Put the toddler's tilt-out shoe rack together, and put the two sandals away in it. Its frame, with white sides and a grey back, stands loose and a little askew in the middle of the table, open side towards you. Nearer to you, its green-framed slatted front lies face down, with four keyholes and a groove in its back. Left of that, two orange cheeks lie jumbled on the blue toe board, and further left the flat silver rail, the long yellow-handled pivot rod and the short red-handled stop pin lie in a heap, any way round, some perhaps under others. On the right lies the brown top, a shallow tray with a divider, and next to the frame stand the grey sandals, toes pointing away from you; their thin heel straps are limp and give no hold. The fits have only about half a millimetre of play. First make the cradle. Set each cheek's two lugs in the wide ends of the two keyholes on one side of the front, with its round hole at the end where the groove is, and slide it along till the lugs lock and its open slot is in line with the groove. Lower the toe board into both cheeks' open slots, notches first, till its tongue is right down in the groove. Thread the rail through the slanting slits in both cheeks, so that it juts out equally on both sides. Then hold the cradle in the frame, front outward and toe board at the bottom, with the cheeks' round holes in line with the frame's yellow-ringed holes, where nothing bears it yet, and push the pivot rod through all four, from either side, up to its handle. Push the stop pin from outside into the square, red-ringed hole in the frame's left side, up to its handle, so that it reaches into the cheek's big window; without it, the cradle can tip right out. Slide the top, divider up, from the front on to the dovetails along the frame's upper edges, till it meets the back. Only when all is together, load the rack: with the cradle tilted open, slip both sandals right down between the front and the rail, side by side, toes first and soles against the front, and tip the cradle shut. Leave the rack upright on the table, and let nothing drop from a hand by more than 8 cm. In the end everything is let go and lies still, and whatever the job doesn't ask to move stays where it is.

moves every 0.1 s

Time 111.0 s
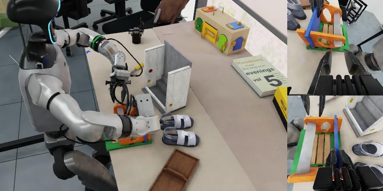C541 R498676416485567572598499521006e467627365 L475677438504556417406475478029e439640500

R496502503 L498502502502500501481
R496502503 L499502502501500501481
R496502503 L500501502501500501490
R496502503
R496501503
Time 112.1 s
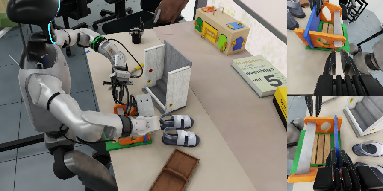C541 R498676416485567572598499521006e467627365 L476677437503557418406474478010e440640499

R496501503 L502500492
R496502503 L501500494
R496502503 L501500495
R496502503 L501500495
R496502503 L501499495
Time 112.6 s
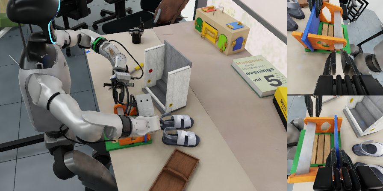C541 R498676416485567572598499521006e467627365 L476678435503558418406475478010e441640498

R496502503 L500499497
R496502503 L500499498
R496502503 L500499498
R496502503 L500499498
R496502503 L500499498
R496501503 L500499499
R496502503
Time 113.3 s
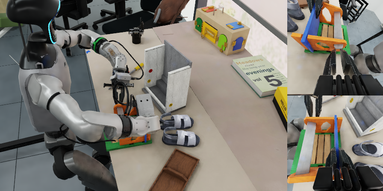C541 R498676416485567572598499521006e467627365 L476677435503557418406474478010e441641498

R496502503
R496501503
R496501503 L500499499
R496502503 L500500498
R496502503
R496502503
R496501503
R496501503
R496502503
R496502503
R496502503
R496501503
R498501501500499501519 L497496514
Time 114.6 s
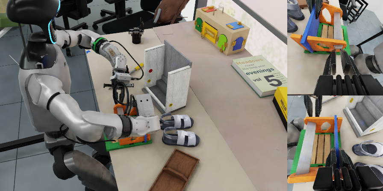C541 R498677416485568572598500521008e467627365 L476677435503557418406474478010e441640498

R500500500500500500519 L494491527501501499500
R502498500500500499513 L494489534503507497515
R502496500 L495490531505514494515
R504486489 L498495531507517492509
R505475479501500497500 L497500532509517492500
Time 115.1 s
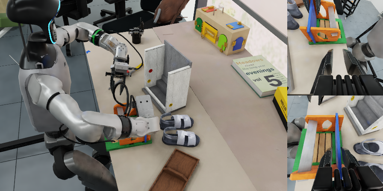C541 R497677415484568571598501521023e466626365 L474673446495561421403479490024e438635502

R505477483502500497500 L499501523507511494500
R497479491505499491500 L499502523507512494500
R489480494506498486500 L498503527508514494500
R482479494507497481500 L499506533510517492500
R477482497507495480500 L499507535510518492500
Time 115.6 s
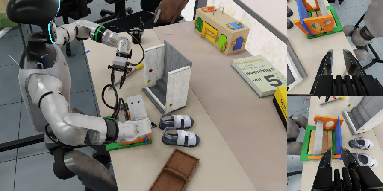C541 R494669406497567574597483519023e457620357 L472674458484571431401490513024e438632503

R477483500508495479500 L498509535510518491500
R478484501508495479500 L498510534510518491500
R479487502507496479500 L497512534511519492500
R479489502506496479500 L497513535511518492500
R480492504506497479500 L498515534511518492500
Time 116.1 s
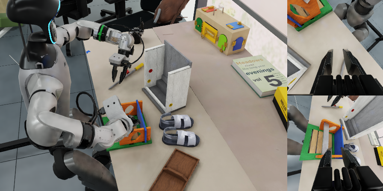C541 R486664404515558580585451519023e445614352 L472679472477582448408499539024e438632502

R481494505506497479500 L498517534510519492500e506496497
R482497506505498480500 L496520535510519493500e507496497
R482499506505498480500 L495521536510518493500
R483501507505499481500 L494516524507512496500
R484503506504500481500 L497508513504505498500
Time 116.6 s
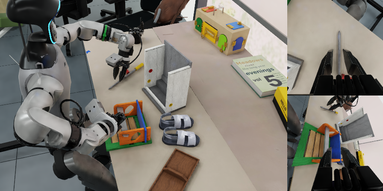C541 R480663407531544584564425515023e440611352 L471685483475590464421502561024e441632501

R486506506504501480500 L498503506
R486508506504501480500 L498502505e503493500
R488512506504501480500 L498502504e503491499
R489514506504502480500 L497502504
R493516505503502484500 L497502503
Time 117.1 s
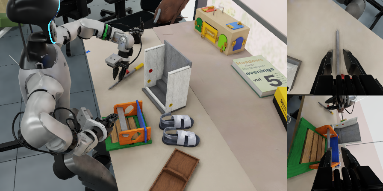C541 R476666409544528585541409509023e442614351 L470686484474590465421501562024e442631501

R497515502501503489500 L500500502
R499513501500502493500 L501499501
R499512499500502495500
R498511500500501497500 Le505492498
R497511500500501497500 Le505491498
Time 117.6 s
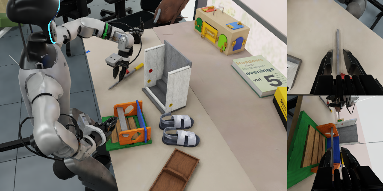C541 R476672411549519585527404506023e447622351 L471685484475590465421502561024e442629501

R497511500500501497500 L498501501
R497511500500501497500 L497502501
R497508499e497509499
R497505499e495505498
hold
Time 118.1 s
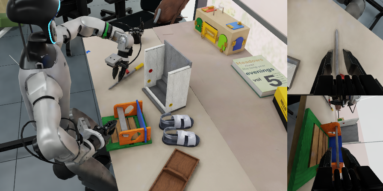C541 R476675411552517584524403505023e447627351 L470686485474590465421501561024e442628501

R499498502
R496501501
R496502500
R497501500
R497501500
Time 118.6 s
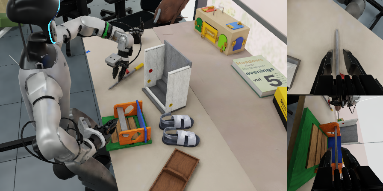C541 R476675411551517584524403505023e447627351 L470686485474590465421501561024e442628501

R498501500
hold
hold
hold
R505501508 L501505500
R509502514 L501508500
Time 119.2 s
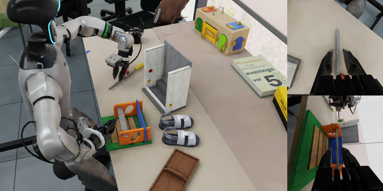C541 R475676412550518585525403506023e447627352 L470686485475590465420502561024e443628500

R512501517 L500510500
R510500510 L499507500
R509499509 L499507500
R509499509 L499507500
R509499510 L498507500
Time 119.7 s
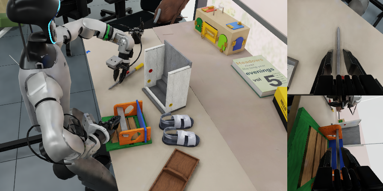C541 R478677417550518585525403506023e450631353 L471689485475590465420502560024e444630500

R508499509 L498506500
R509499508 L498506500
R509499507 L499507500
R509499507501502500500 L499507500e505500497
R507498505 L499505500e504498497
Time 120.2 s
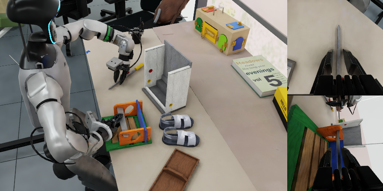C541 R480677420550519585525403506023e451633354 L471691485475590465420502561024e444631499

R505497503 L497503500
R504497502 L497502499
R503496503 L498502499
R504497502 L498502499
R504496502 L498502499
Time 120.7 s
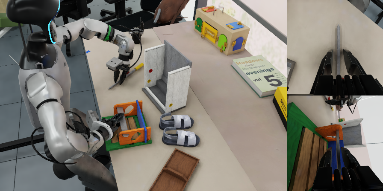C541 R481677420551518584525403506023e452633354 L471691485475590465421502561024e445630499

R502498502 L498502499
R501499501 L498502499
L498502499
L499502500
L499502500
R500500500500500499476 L499502500500500501475
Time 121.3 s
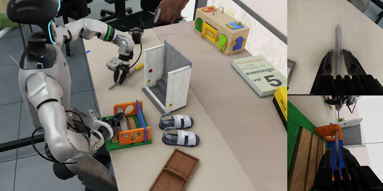C541 R481677421551518584525403505017e452633354 L471691485475590465421502561018e445630499

R500500500500500499476 L498502499500500501475
R500500500500500499490 L498502501501499501489
R500500500499500500495 L498502501501499501493
R500500500499500500495 L498501502501500501493
R500500500500500500495 L498502502501500501493
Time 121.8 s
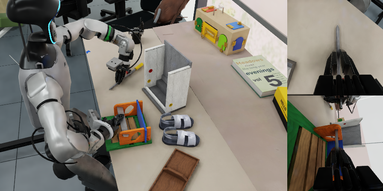C541 R481677421551518584525403505006e452632354 L471691484475590465420502561008e445630499

R500491500499499500495 L499490502
R500481501498499501495 L500479501501498500493
R501474507495495503495 L507475501499492495493
R501472513492491506495 L512478502499486492493
R501473517490487507495 L516483502498482489493
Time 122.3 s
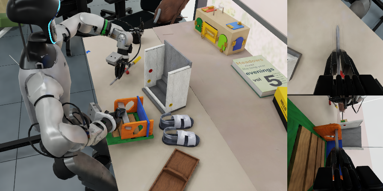C541 R483669422545529584528406518006e451625353 L472684486483591463414505552008e441624502

R499476518488486509495 L520484502498481487493
R499479523490486510495 L521486503498480487493
R499482525492488510495 L522487503499480486493
R498490533500491510495 L521489503499481487493
R500496538506494509495 L520491504500483488493
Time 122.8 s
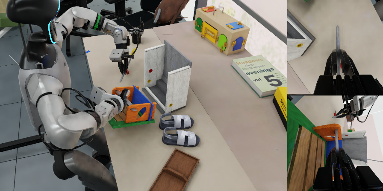C541 R482664433523544587537414534006e456622356 L479680488510591461405521524008e434620505

R502499532507497506495 L516493503500487490493
R511501527510500499495 L517492504500486489493
R516505527513501493495 L519492505500483487493
R519508527517501487495 L521493506500481487493
R522509520515502484495e507534517 L520494506499481487493
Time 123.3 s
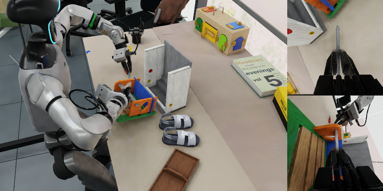C541 R484669446522529593535409521006e464633364 L485679489533588466406535501008e430618506

R519503511511502486495e502523511 L515495504499487490493
R512494506507500490495 L515496505499486490493
R507488504505500494495 L518496505499484488493
R502490504503499497495 L518497507499482488493
R502489504503499497495 L517498506500483489493
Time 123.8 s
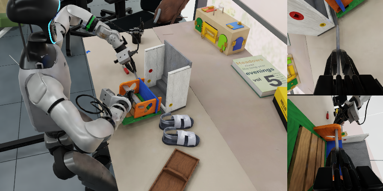C541 R488672448525523594528405516006e465639366 L491680491550582474414547481008e429619506

R502489504503499497495 L515498506500486490493
R502490504503499497495 L511497503500492493493
R501491503503499498495 L510496502500493494493
R500494502 L511496502500492493493
R501497501 L511498502499491492493
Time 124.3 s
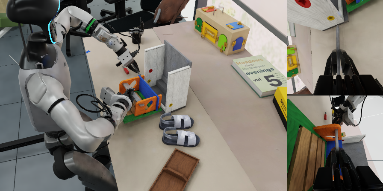C541 R488669448525520595526404514006e465639366 L494681493562577484423555466008e429620506

L512498502499491492493
L510496502500493494493
L508494501500497496493
L506494501500499497493e498504501
L505494499500500497493e498504501
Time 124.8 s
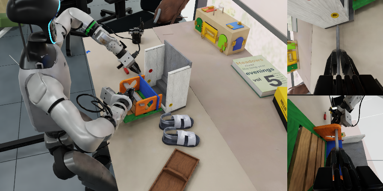C541 R488669448525520595526404513006e465639366 L496683494566575488428556459008e430622506

L506492499501500497493
L507490499502501496493
L504495500
L502498501
hold
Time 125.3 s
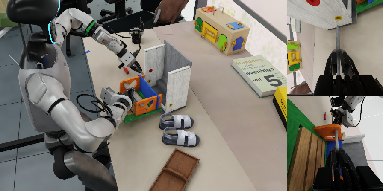C541 R488669448525520595526404513006e465639366 L497681493568573488430559460008e430622506

hold
hold
hold
hold
R501499502501501497495 L500500499
R503499504503502494495 L501499497
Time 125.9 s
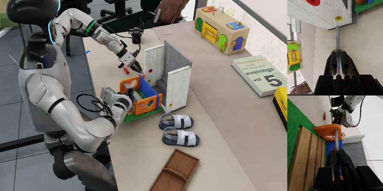C541 R488668449525518595524404512006e465639367 L497681493568573489430559461008e430622506

R505500504502501494495 L501499496501500501493
R507502502500501497495 L502499495
R508503502 L502499493
R507501503 L501500493500501501493
R510501505 L502500493
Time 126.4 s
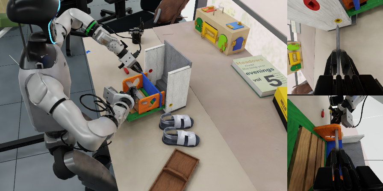C541 R491669451527516595520403511006e466640369 L498680492567573490429560462008e431622506

R513500506 L503500493
R511500505 L502500494
R509500503 L502499495
R509500503 L502499495
R509500504 L503499495
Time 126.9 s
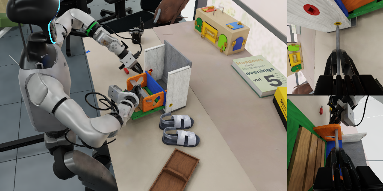C541 R495669453526516595519403511006e468640372 L498680491567573490429560463007e432623506

R509500504 L502500495
R507499502 L502500495
R504499501 L503500495
R502499500 L503499493
L503499494
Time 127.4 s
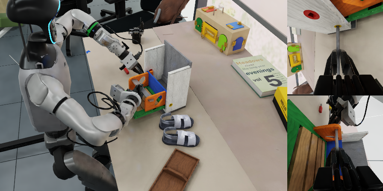C541 R497669454526516595520403511006e469641373 L499681490567574490429560463007e433623506

L502499496
L502499496
L502499496
L502499496
L501499495
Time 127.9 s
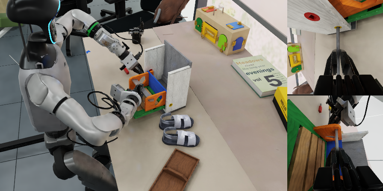C541 R497669454527516595520403511006e469641373 L499681489567573490429560463007e433623505

L501500497
hold
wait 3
R500501500 L500500498
L501499496
R500501499 L502499495
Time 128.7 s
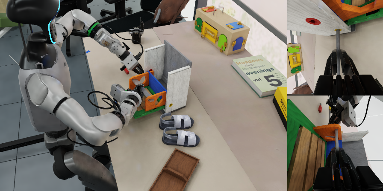C541 R497669454527516595520403511006e469641373 L500680488567573489429559462007e434623505

R500501499500499500495 L502499495
L503499494
L504499493
L503499495
L503499495
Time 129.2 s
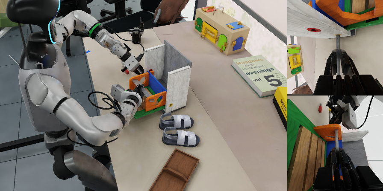C541 R497669454526516595520403511006e469641373 L501680485567574489429559462007e436624504

L504499494
L503499495
L503499494
L504498493
L504498493
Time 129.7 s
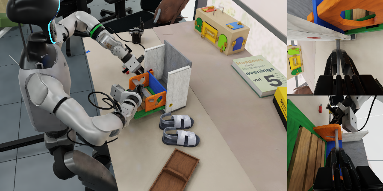C541 R497669454526516595520403511006e469641373 L502680483567574490429559462007e437624504

L502498497
L502499496
L502499496
L502498496
L502498496
L502498496
L502499496
L502498496
L501499498
L499500500500500500493
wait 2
L500500501500500500514
L500500501500500500513
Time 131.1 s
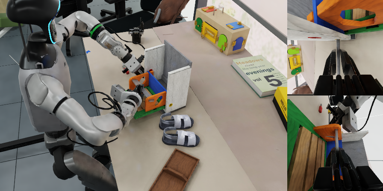C541 R497669454526516595520403511006e469641373 L502680483567574490429559462014e437624504

L500500501500500500510
hold
hold
hold
hold
L493502513499501500516
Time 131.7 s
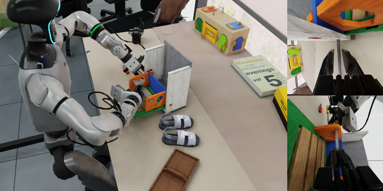C541 R497669454526516595520403511006e469641373 L502680483567574489429559462019e437624504

L486503526498501499516
L486503527498502498509
L486503525498503498500
L485504527497504498500
L486503526498503499500
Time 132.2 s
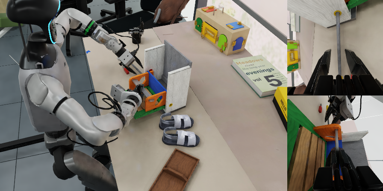C541 R497669454526516595520403511006e469641373 L495682497568572485430558460035e428623507

L486503526498503499500
L483504530498503499500
L484504528
L485503528498502499500
L485503528498502499500
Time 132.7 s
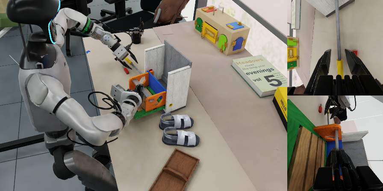C541 R497669454526516595520403511006e469641373 L489683508569570480429558460035e423623508

L484503529498501499500
L490502518
L492502514498500499500
L492503514
L492503516498500500500
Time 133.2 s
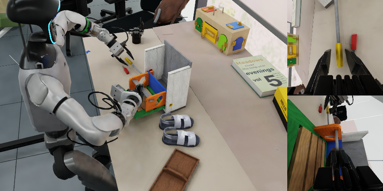C541 R497669454526516595520403511006e469641373 L485684516569569477429558461035e423626508

L493502514
L494501512
L495500511
L495501510
L495501511499499499500
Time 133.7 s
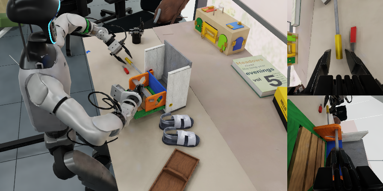C541 R497669454526516595520403511006e469641373 L483684519569568475428558461035e424629508

L495501510
L497500508
L498499506
L498500504
L498501503
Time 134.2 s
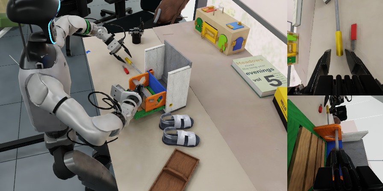C541 R497669454526516595520403511006e469641373 L482684521570567475429559461035e424631507

L498501503
L498502503
L498502503
L498501503
L499501502
hold
